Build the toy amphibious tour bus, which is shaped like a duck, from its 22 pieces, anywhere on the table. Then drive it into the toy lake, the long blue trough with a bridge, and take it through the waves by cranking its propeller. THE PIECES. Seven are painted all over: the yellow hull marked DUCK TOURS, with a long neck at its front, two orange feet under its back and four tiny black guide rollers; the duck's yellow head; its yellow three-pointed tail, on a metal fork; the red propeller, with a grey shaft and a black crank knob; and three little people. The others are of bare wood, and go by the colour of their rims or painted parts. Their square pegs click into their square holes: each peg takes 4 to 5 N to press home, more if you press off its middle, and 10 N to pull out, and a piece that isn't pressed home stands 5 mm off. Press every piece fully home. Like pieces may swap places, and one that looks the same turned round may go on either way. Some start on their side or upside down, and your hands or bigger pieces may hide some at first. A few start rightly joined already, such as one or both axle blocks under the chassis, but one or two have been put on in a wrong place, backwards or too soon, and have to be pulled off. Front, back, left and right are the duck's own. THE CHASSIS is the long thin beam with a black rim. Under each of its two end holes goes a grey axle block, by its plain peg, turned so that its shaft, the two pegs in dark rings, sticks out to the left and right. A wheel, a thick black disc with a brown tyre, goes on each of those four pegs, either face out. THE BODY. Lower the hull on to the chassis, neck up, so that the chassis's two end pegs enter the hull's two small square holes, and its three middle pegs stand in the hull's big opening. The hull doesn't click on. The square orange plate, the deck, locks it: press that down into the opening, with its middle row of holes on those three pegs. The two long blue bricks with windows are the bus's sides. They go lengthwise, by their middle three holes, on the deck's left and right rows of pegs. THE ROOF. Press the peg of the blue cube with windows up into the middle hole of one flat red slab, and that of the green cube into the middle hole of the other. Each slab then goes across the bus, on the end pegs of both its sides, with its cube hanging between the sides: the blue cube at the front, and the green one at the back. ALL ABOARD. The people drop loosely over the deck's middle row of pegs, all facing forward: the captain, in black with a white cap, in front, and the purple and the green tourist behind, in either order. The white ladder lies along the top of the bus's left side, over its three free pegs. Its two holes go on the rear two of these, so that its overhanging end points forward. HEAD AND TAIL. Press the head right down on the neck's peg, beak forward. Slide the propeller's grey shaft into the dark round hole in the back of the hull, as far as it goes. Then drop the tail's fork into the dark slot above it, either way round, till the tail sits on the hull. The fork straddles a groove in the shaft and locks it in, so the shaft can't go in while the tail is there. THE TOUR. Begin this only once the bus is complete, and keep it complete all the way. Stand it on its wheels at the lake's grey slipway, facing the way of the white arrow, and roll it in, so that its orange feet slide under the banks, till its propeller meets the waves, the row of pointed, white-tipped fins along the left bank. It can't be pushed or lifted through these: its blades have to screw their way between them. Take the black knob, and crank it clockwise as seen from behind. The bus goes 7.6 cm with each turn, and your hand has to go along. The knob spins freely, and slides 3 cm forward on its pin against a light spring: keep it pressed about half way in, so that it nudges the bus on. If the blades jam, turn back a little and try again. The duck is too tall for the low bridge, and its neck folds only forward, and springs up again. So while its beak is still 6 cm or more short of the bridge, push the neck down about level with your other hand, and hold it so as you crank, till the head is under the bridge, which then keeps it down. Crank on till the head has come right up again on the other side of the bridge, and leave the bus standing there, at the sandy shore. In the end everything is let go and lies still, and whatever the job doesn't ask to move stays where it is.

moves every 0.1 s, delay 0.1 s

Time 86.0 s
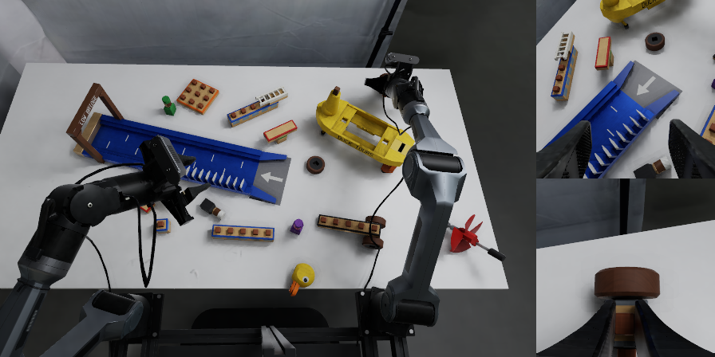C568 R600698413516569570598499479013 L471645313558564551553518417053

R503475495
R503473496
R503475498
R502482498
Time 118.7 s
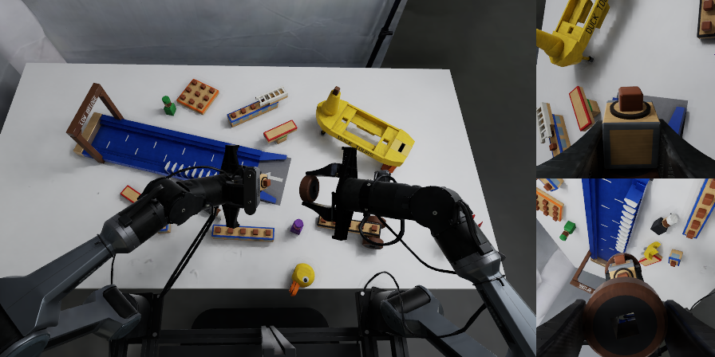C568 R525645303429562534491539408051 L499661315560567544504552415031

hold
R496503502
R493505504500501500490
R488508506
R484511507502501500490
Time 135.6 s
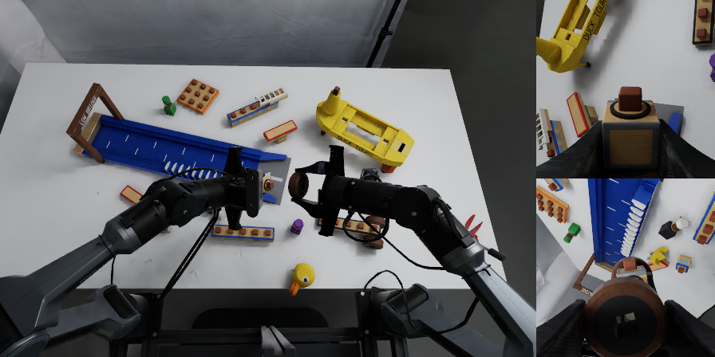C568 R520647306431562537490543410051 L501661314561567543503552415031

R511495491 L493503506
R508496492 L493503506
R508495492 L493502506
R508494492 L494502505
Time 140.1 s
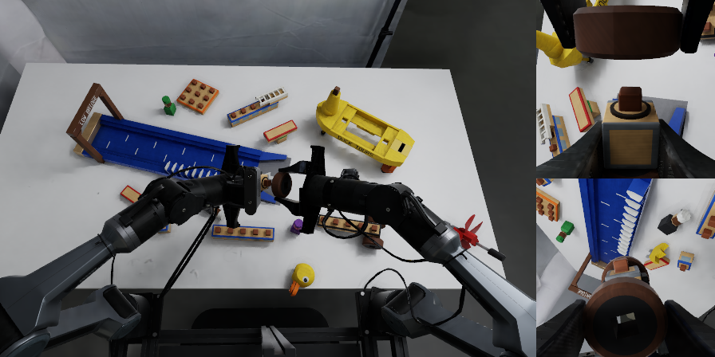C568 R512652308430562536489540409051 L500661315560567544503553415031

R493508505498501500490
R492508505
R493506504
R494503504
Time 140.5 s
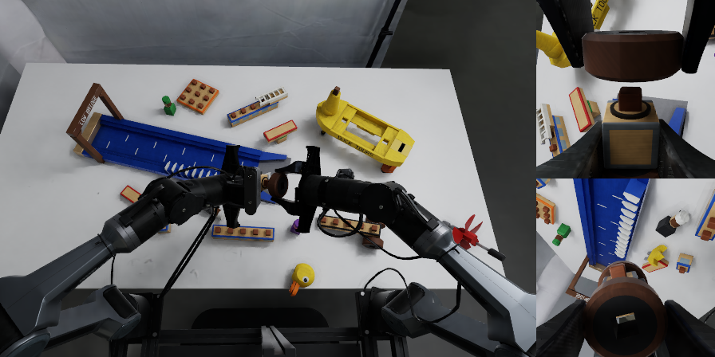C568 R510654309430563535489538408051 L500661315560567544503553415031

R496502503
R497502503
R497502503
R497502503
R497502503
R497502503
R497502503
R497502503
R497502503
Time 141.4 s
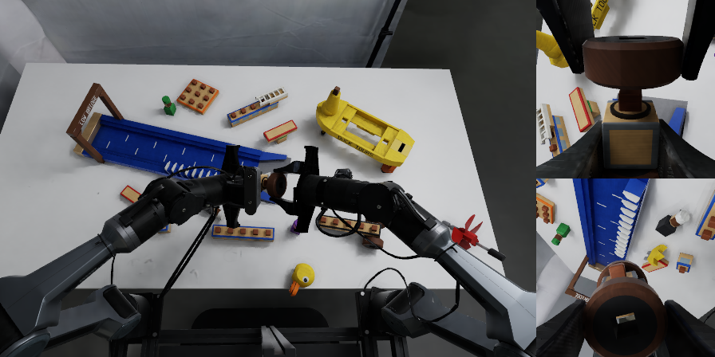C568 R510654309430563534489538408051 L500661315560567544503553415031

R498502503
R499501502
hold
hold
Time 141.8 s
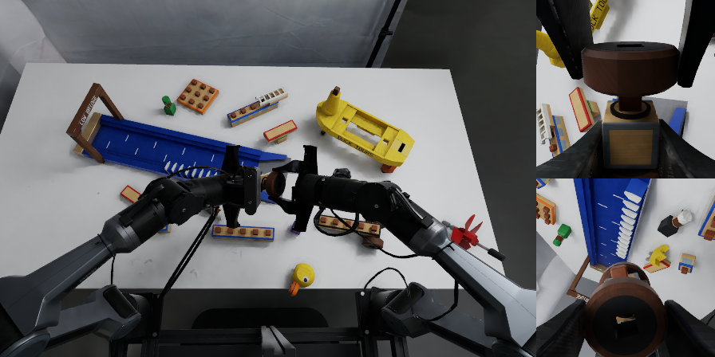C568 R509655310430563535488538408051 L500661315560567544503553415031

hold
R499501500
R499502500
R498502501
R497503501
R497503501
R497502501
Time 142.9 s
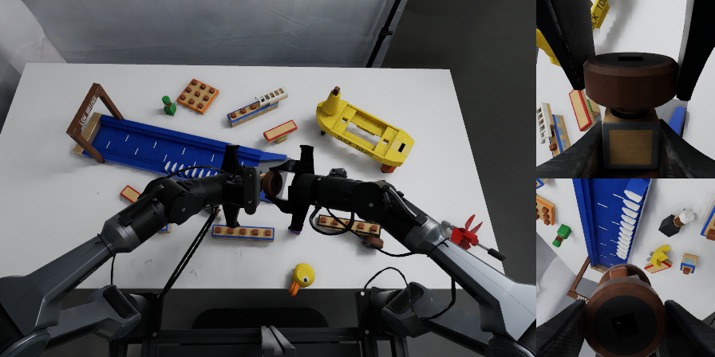C568 R507656310430562535487538408051 L500661315560567544504552415031

R497502501
R497502501
R498501500
hold
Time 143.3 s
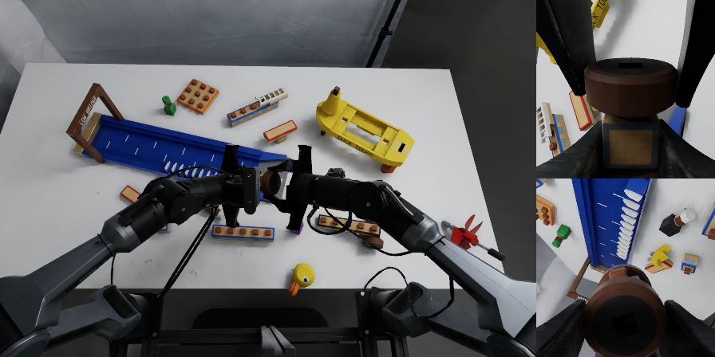C568 R507656311430562535487537408051 L499661315560567544504552415031

hold
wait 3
R498503500 L504495498500501498490
R497505501499499500490 L507490498500501496490
R497506501498499500490 L509487497501500494490
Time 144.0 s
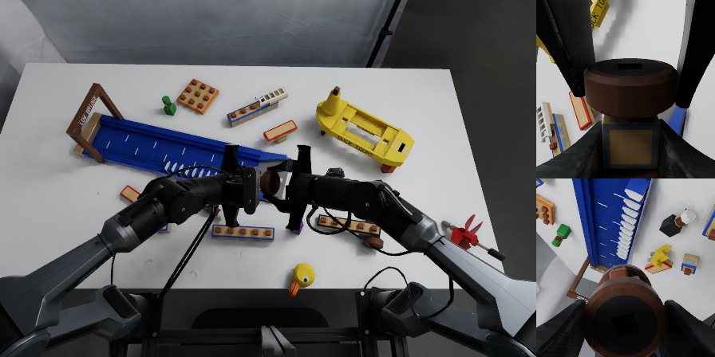C568 R506656311430562535488538408051 L499661315560567544503553415031

R497506500 L511484497501500493490
R498505500 L511482498501500493490
R499506499498500499490 L512480498502500492490
R499507499 L514478497502500491490
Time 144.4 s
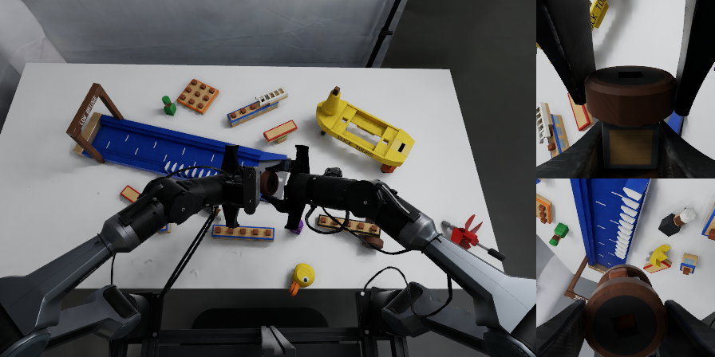C568 R505657311430562534488538408051 L499661315560567543504552415031

R498507499497500499490 L515475497503500490490
R498508499497500499490 L516475496503500490490
R498508499497500499490 L515475497503500490490
R498507499497500499490 L515475497503500490490
R498507499497500499490 L515475497503500490490
R498507499497500499490 L515475496503501490490
R498507499497500499490 L515476496503501491490
R499506499 L514477497503500491490
R499507499 L515476496502500491490
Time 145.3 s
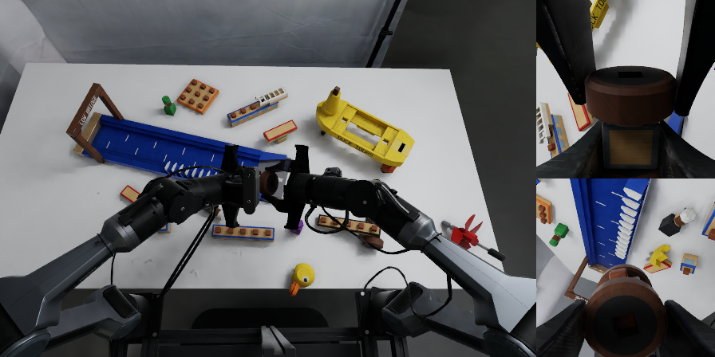C568 R505657311430562534488537408051 L499662315560567543504552415031

R499507499 L515476496502500491490
R499507498 L515476496502500491490
R499507499 L515476496502500491490
R499507499 L515476496502500491490
R499507498 L515476496502500491490
R499507498 L515476496502500491490
R499507499 L515476496503501491490
R500504499498500499490 L510483498502500494490
R501501499499500500490 L506490499501500497490
R502500500 L504494500501500498490
R503498500500500500490 L501498500500500500490
R502498500500500500515 L501497500
R502499500500500500515 L502497500
R502499500500500500512 L502497500
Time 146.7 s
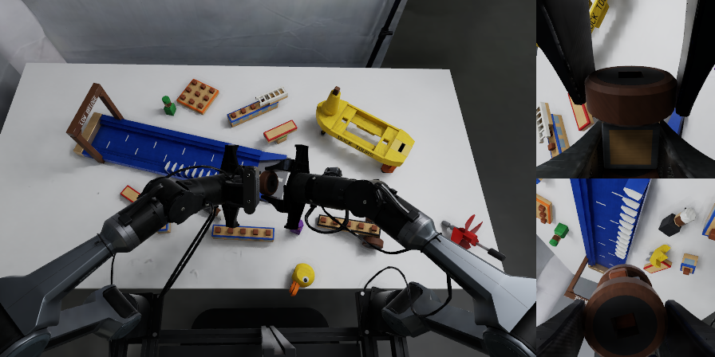C568 R505657311430562534488538408057 L499661315560567543504552415031

R502499500 L502497500
R502499499 L501497500
R502500500 L501497500
R503500500 L501498500
R507495498
R511491495 L501498500
R518485490
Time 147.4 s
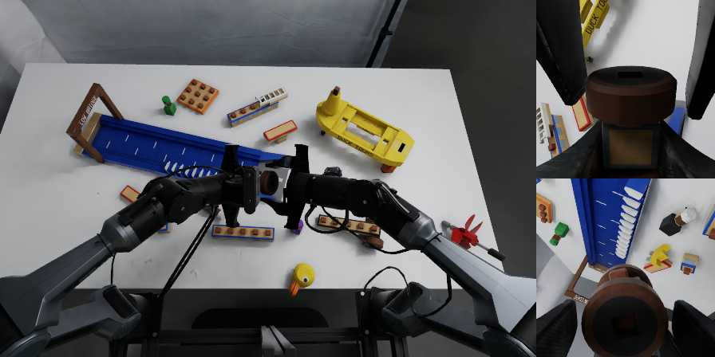C568 R506656311430562534488538408064 L499661315560567543504552415031

R524481488
R526483489502498497500
R525487491504496495500
R522494496509492492500
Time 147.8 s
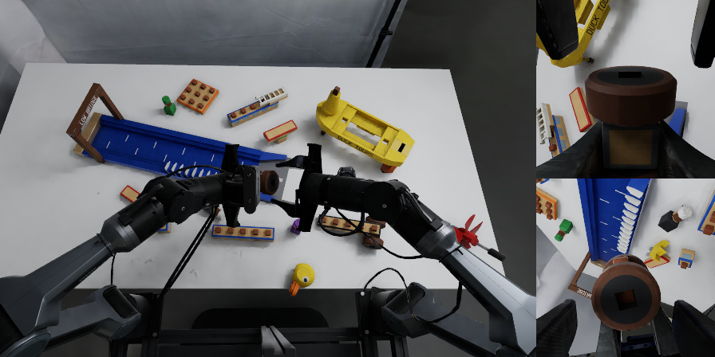C568 R511651309430562535489539409064 L500661315560567543504552415031

R519500500513489489500
R517504503516487487500
R516506504516486486500
R517508504516486486500
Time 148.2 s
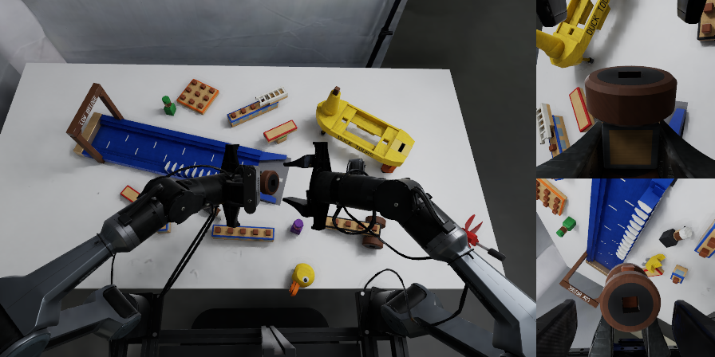C568 R516651310432564536504552415064 L500661315560567543504552415031

R517509503516486485500
R517511503516485485500
R517512503515485485500
R517513502514484484496
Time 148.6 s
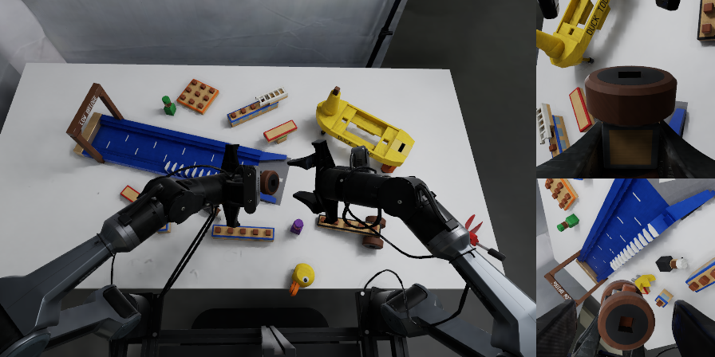C568 R520652313435566538524566429064 L500661315560567543504552415031

R517514502514484484500
R517515501513484484500
R517517501512484484500
R517518501512484484500
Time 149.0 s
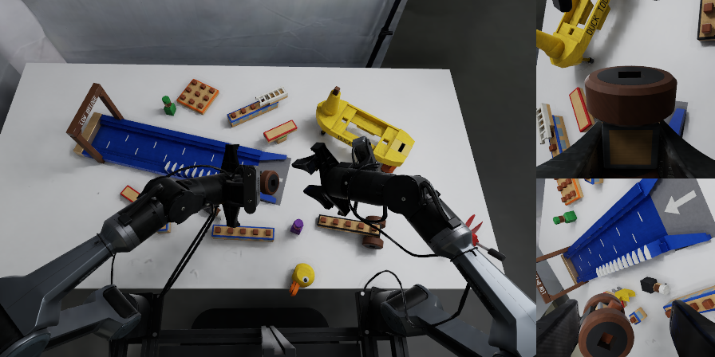C568 R525654315438568539545572447061 L500661315560567543504552415031

R518518501511484484500
R518519500511483483500
R518519499511483483500
R518520498510482483495
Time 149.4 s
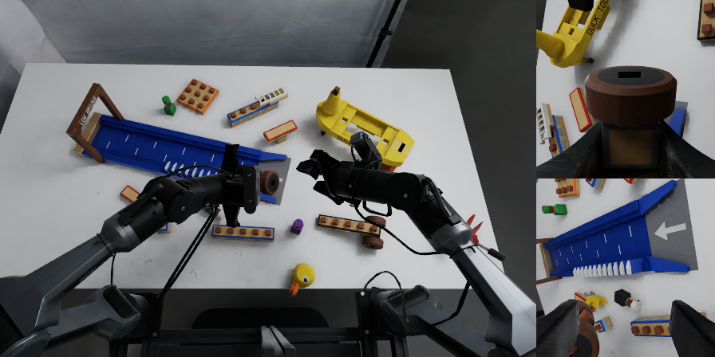C568 R529658317442571540564570468061 L500661315560567543504552415031

R518520498510482484495
R518520497509482484500
R518521496509482484500
R518521495508481484500
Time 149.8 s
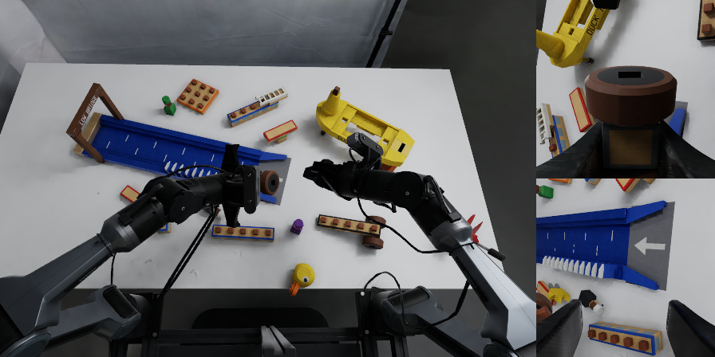C568 R534662318446574539578561492057 L500661315560567543504552415031

R518522495507481484500
R519522494507481484500
R519523493506480484500
R519523491506480485500
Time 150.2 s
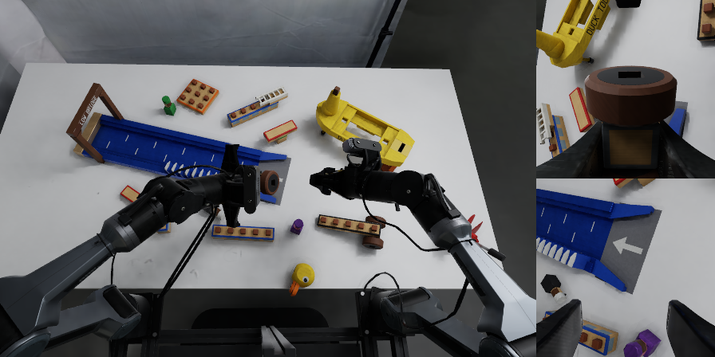C568 R538667319450578537586548515057 L500661315560567543504552415031

R518523490505479485500
R518524489505479486500
R518524488504479486500
R518524487504478486500
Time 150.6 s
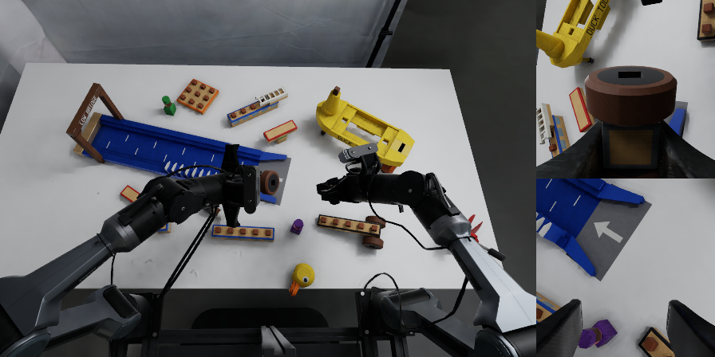C568 R543672318454582534586532538057 L500661315560567543504552415031

R517524486503478487500
R517524485503477488500
R517525484502477488500
R516524482502477489500
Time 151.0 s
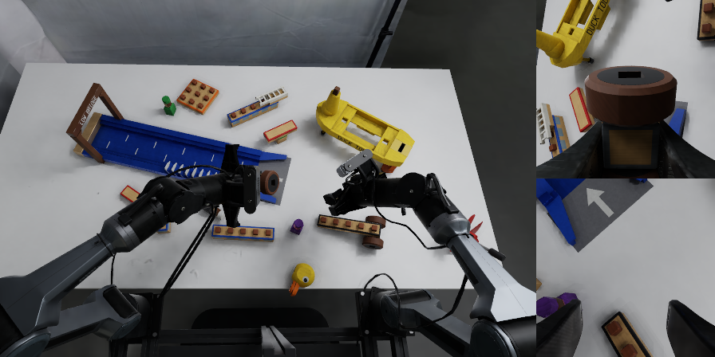C568 R547678316458586529578517560057 L500661315560567543504552415031

R516524481501477489500
R515523480501476490500
R515523479500476491500
R514522478500477492500
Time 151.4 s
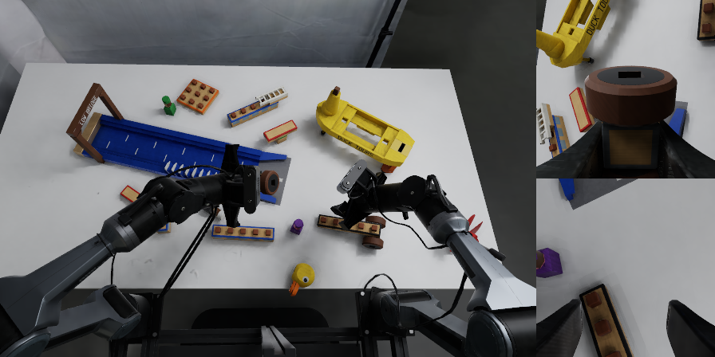C568 R551684313461589524561506579057 L500661315560567543504552415031

R512520478499479494500
R510516480499483495500
R508513482498486497500
R506511483497488497500
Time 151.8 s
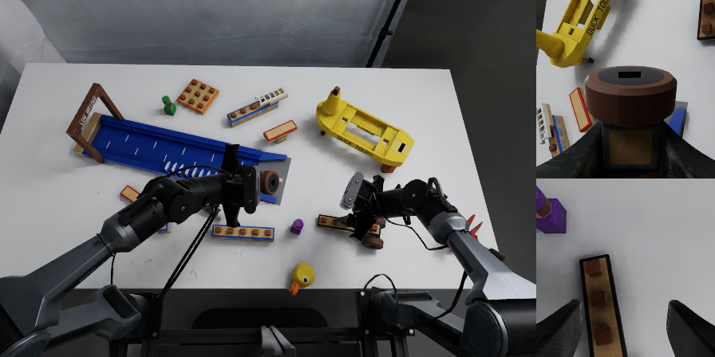C568 R554689310463591519543499590057 L500661315560567543504552415031

R505511484497489498500
R505510483497490498500
R505508485497493499500
R504508485497493499500
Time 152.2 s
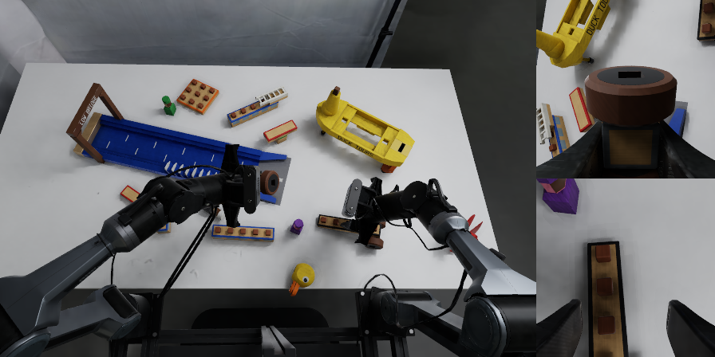C568 R555691308463592516532497595057 L500661315560567543504552415031

R504509485497493499500
R503507486496494499500
R503505488496497500500
R502504489496499500500
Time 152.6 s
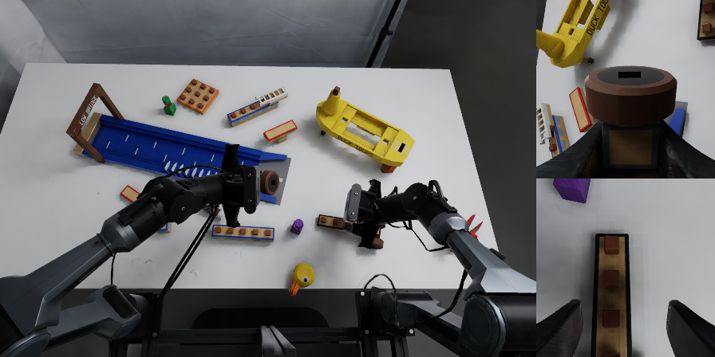C568 R556692306464592514526496596057 L500661315560567543504552415031

R502504490496499500500
R501504490496499501500
R501503490496499501500
R501503490496500501500
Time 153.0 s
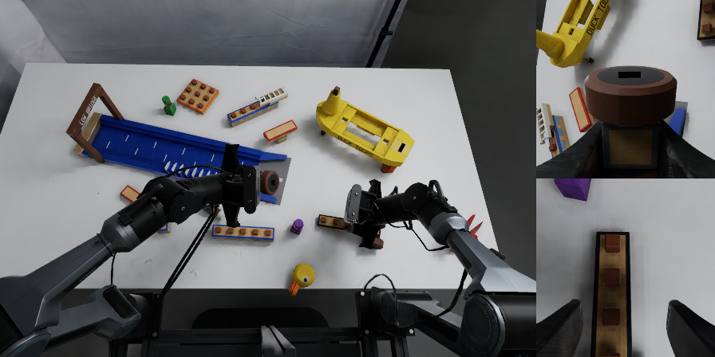C568 R556693306464592514525496597057 L500661315560567543504552415031

R500503490496500501500
R500503490496500501500
R500503490496500501500
R500503490496500501500
R500503490496500501500
R501502492497500500500
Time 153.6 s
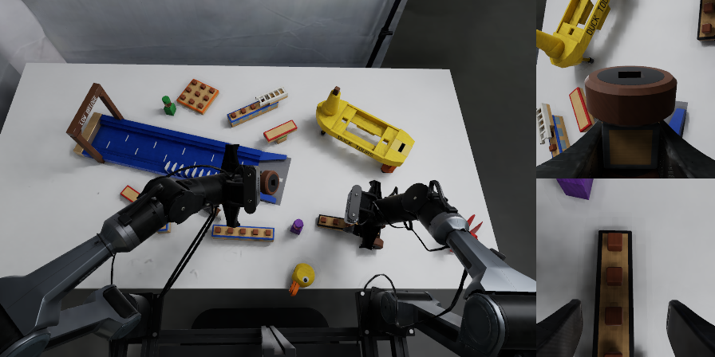C568 R556693305463592512525497597057 L500661315560567543504552415031

R501501495
R501500498
hold
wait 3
R498504499
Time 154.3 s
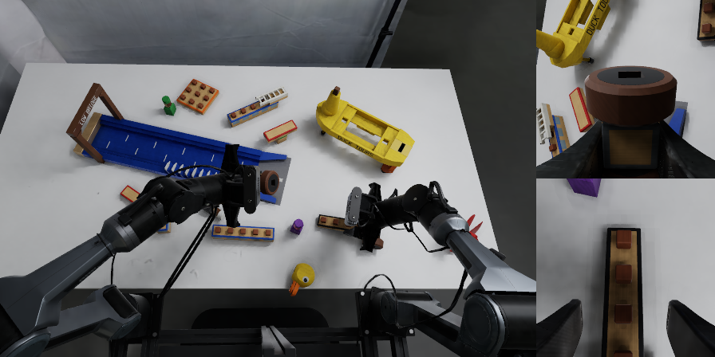C568 R556693304463592510524499597057 L500661315560567543504552415031

R495509500
R492516502
R490521506
R491521508
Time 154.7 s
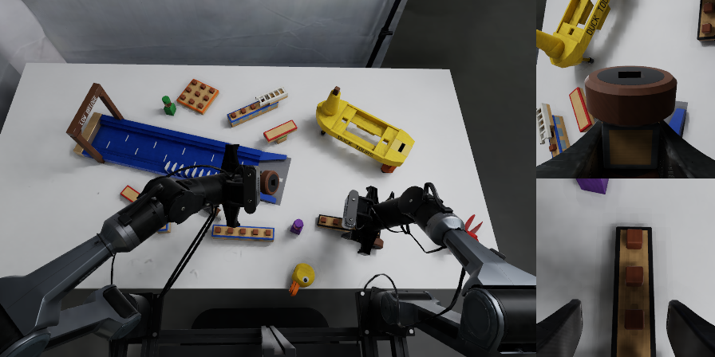C568 R555697303463593508524501597057 L500661315560567543504552415031

R492520508
R493516507
R494513506
R496509505
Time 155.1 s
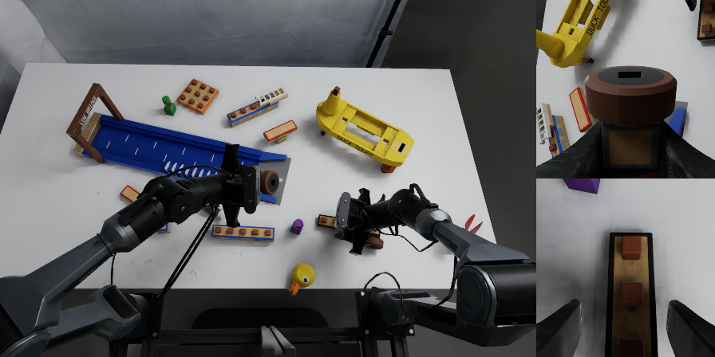C568 R553703304463593509525501597057 L500661315560567543504552415031

R497507504
R498504504
R499503503
R500502503
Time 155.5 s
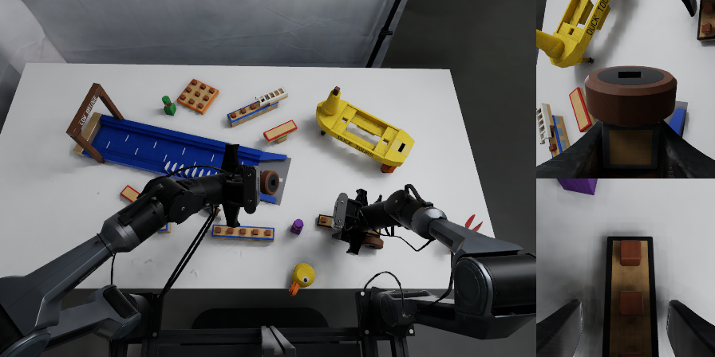C568 R552704304463593509525500597057 L500661315560567543504552415031

R500502503
R500501503
R500501503
R500501503501501500460
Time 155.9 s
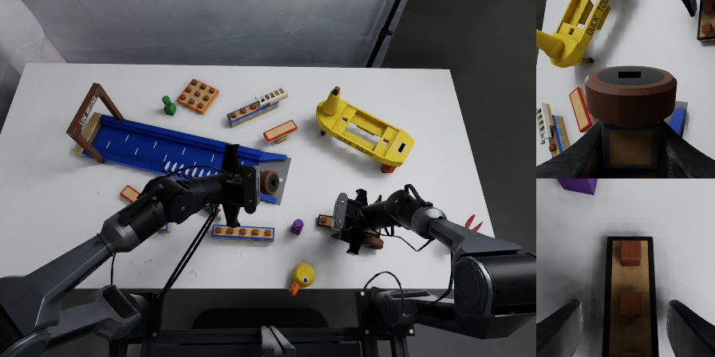C568 R552705304463593509525500597057 L500661315560567543504552415031

R500501503501500500460
R500501503501500500460
R500501503501500500470
R499501502501500500470
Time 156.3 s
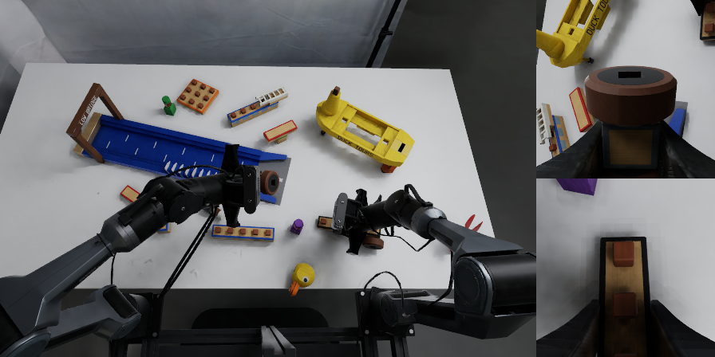C568 R552705304463593509525500597031 L500661315560567543504552415031

R499501502501500500470
R500497503
R500492503
R500482502
R499474503
R499475504
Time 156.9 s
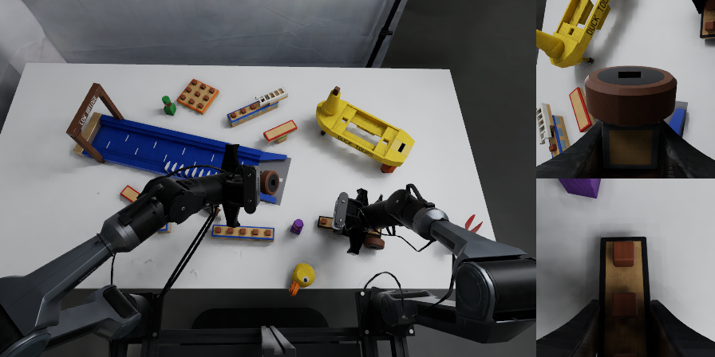C568 R552702304463592509525501597031 L500661315560567543504552415031

R499480504
R499488504
R499492504
R499494505
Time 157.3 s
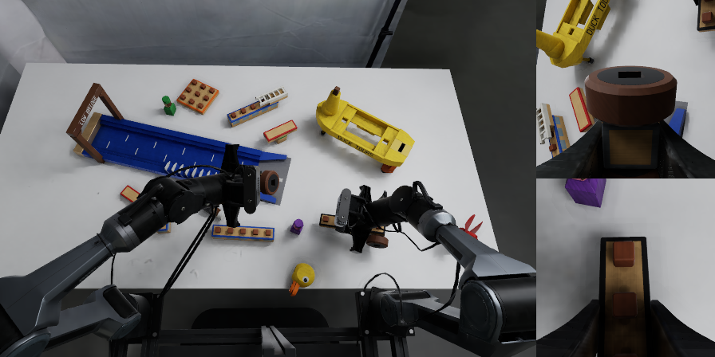C568 R552698304463593508525501597031 L500661315560567543504552415031

R499495505
R499495505
R499495505
R499495505
R499495505
R499495505
R499496504
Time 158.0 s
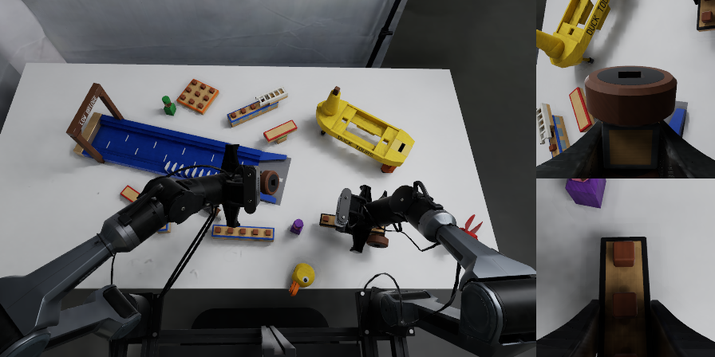C568 R552697304463593509525501597031 L500661315560567543504552415031

R499498503
hold
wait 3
R497498501499503502490 L496500507504499501490
R495496501498507503490 L491500514508498503490
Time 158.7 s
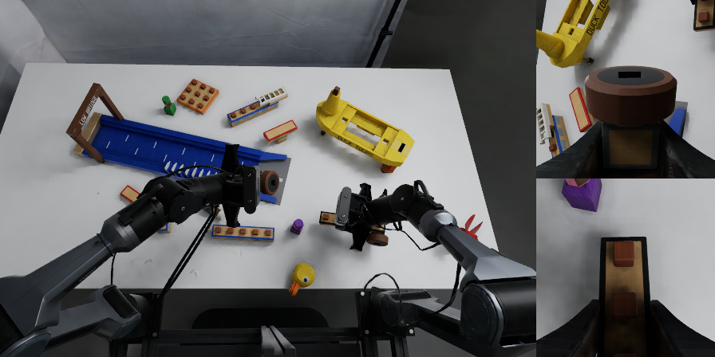C568 R552696305463592510525499597031 L500661315560567544504552415031

R490493502495513506490 L485499523514497505490
R486491503493517508490 L481498530518497506490
R484488503492520510490 L479496532521498507490
R483487503491521511490 L479493532523499507490
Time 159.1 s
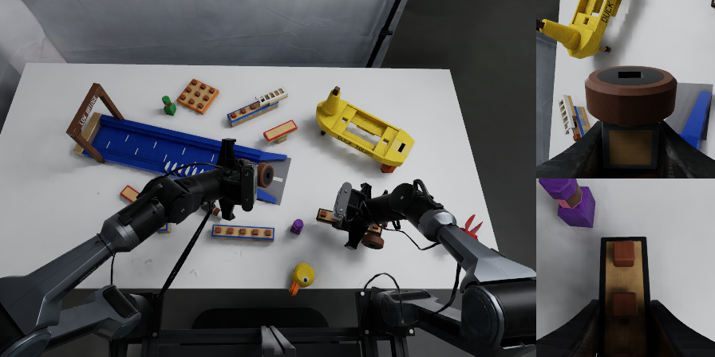C568 R549695306460591510537506593031 L496661321556564553501564423031

R482486503491522512490 L482491528524502507490
R481486504490522512490 L485489525525504506490
R481485504489522512490 L487487521525505507490
R481485504489521512490 L488485519525506507490
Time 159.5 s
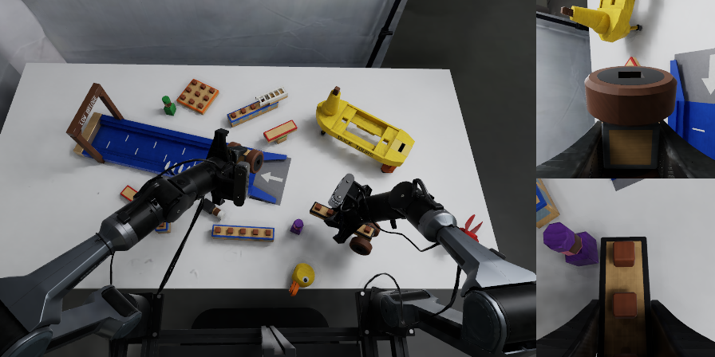C568 R545691306454588511554518582031 L491660329552556564494578438031

R481484503488521512490 L488483517525505508490
R481484503488521513490 L487483516525505508490
R482483503488520513490 L487483514525504508490
R482482503488520513490 L487482512525504509490
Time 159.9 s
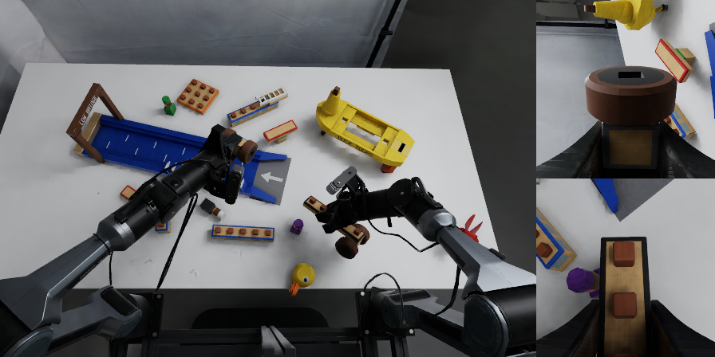C568 R540687307445583512570537562031 L487656336553542574481591463031

R481481502487519513490 L488482509525504509490
R481481502486519514490 L489482507524504508490
R481481502486518514490 L493483502523507508490
R482480502485518514490 L497483497523509508490
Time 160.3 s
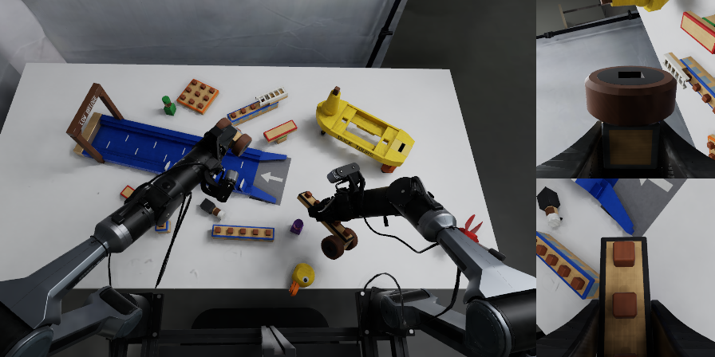C568 R534682307438577513575553540031 L484653339554529579469594487031

R482479502485518514490 L503485491522512508490
R482479502485517514490 L506487487521513507490
R482479502484517514490 L508491482519515506490
R482478501484516514490 L510493478518517506490
